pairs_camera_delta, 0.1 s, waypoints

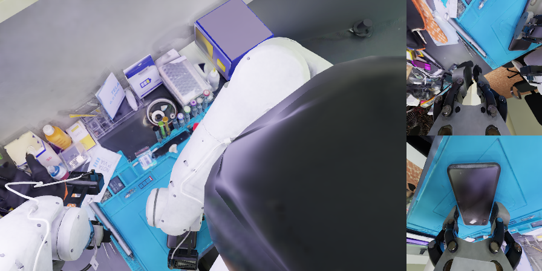R -53 211 869, 0 30 95, -100 -6 2, 75. L -231 219 730, 0 30 95, 100 5 -2, 0. Camera 906, 0 -30 -95

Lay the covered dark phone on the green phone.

R: position x=+1 y=-4 z=-17 rotation rx=-0.1 ry=+0.2 rz=+0.0 grip=-20 | L: position x=+0 y=+0 z=+0 rotation rx=+0.0 ry=+0.0 rz=+0.3
